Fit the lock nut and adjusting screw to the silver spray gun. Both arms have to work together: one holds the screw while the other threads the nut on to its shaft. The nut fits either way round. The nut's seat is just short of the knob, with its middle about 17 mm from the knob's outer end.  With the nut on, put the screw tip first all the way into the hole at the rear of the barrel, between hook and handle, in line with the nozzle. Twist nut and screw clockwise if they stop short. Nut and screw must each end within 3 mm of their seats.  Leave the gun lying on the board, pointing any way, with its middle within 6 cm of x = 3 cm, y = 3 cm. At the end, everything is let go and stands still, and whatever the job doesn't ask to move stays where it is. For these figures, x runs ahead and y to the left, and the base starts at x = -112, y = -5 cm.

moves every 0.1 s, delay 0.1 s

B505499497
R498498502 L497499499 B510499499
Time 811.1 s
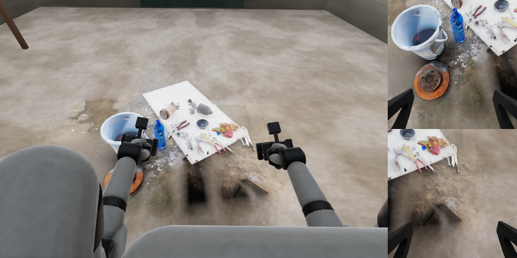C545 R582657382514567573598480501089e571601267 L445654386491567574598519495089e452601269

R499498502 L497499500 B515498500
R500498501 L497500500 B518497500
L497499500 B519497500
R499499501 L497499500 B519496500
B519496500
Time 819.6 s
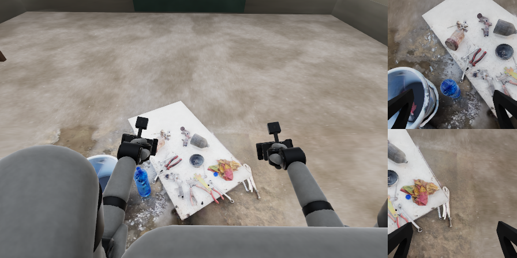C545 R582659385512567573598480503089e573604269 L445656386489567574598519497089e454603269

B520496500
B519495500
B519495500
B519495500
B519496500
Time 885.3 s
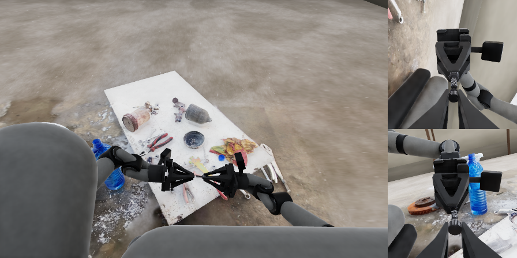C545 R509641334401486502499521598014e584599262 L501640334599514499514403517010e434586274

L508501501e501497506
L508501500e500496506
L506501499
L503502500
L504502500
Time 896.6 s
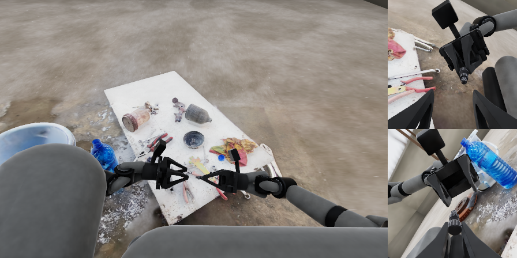C545 R509641333401486502489579560013e590592268 L492641338595529515527456414044e422581258

R502500505512505502490 L476516507485480517500
R504500506517507502490 L480520510485480517500
R504500506519508502490 L484520511485480517500
R504498507522509502490 L487518513486480516500
R503498507524509501490 L488517515487480516500
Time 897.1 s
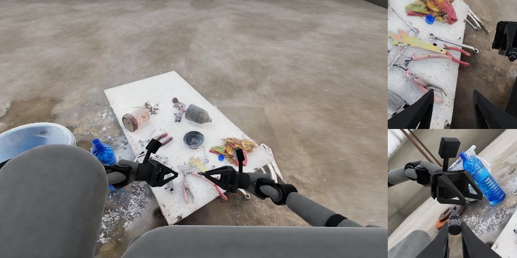C545 R511640337402482509497559581014e588595264 L482650344573560534566453441044e418576259

R504498508526510500490 L492518515486480516500
R505499508526511499490 L493519514486480515500
R504500508526511497490 L492519515486480515500
R504500509526512496490 L492520514486480515500
R504499511526512495490 L495520514487480515500
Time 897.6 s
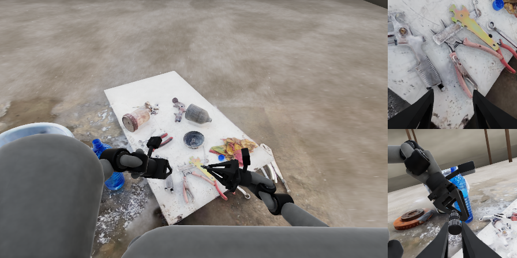C545 R513638342404480519516515598013e582600261 L474660351536586537593470481044e432586265

R504499511526512493490 L496521513487480515500
R503499510524511492490 L499531503484476515500e635565503
R504499510523511492490 L508542490480474515500e630533518
R504500509521510492490e483507503 L511540490483477511500e598510522
R503500508519509492490 L515533493488484506500e563497522
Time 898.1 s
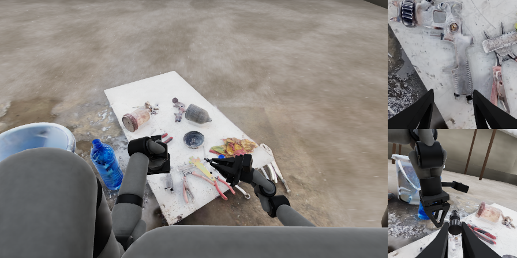C545 R516637348406484530533470589014e575603263 L468672356498597525599498517044e466604269

R501499506516507493490 L516516498495494501500
R501500504514506494490 L504503503
R501501502508503497490 L497499503
R499502500 L498500501
R498502499
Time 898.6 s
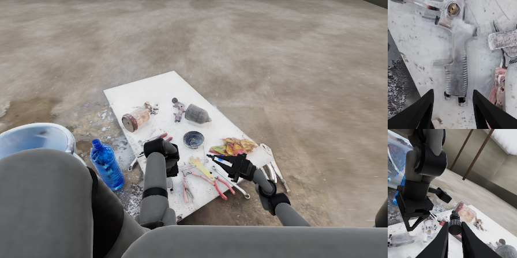C545 R518636350408485535538451579014e570605264 L473676355496598519598499521044e479603273

R499501499
R499501499
R499501499
hold
hold
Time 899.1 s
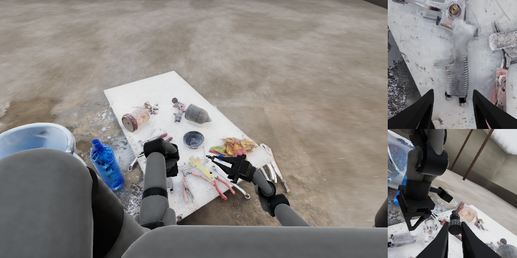C545 R517637350407485535538451579014e570605265 L472676355496598520598500521044e479603274

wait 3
B506498500
B511498500
B516498500
B519498500
B519498500
B519498500
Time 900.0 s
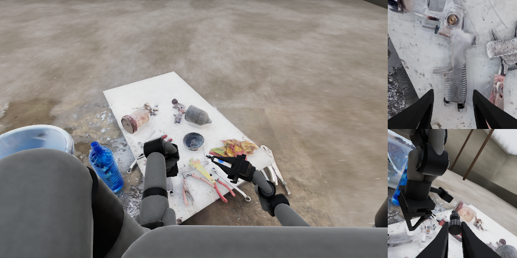C546 R521639348407485533536451579014e575607263 L476678353496598520597500523044e484605271

B519498500
B519498500
B519498500
B515498500
B510498500
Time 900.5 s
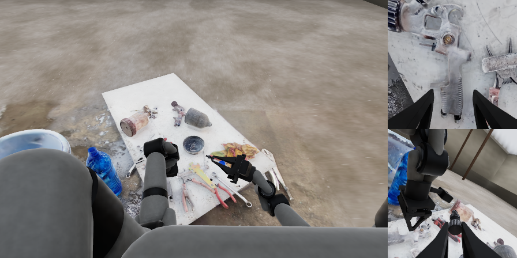C546 R518639351407485534537451579014e570607265 L473679357496598520598500522044e480606274

B505498500
hold
hold
hold
L499509502
L499517504
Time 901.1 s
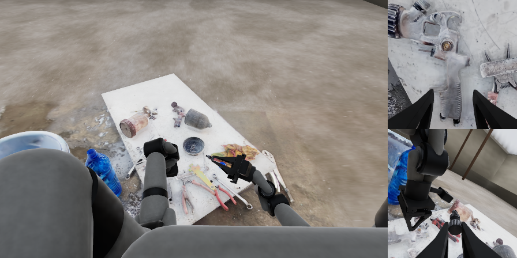C545 R517637350407485534537451579014e570605265 L472676356495598520598500522044e479603274

L499521501500500499500
L500517501
L498514500e510498505
L498510499e513498504
L506508500
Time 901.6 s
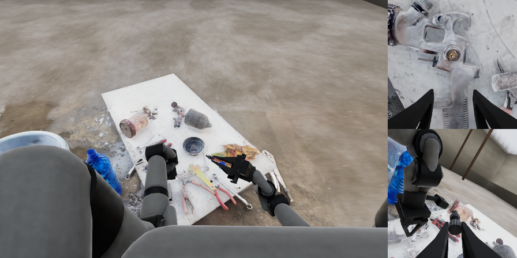C545 R517637350407485534537451579014e570605265 L468683357493598521597502523044e480602276

L510509500
L504510498
L502508500e509498504
L501507501e510497505
L505507501
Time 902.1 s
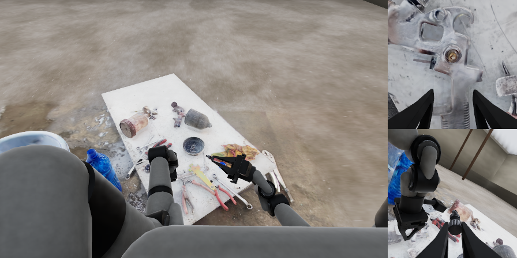C545 R517637350407485534537451579014e570605265 L470687356494598521597501523044e483601277

L506506500500500498460
L501504499500500499460
L502501500500500499471
L502501500500500499479
L502502499499500499479
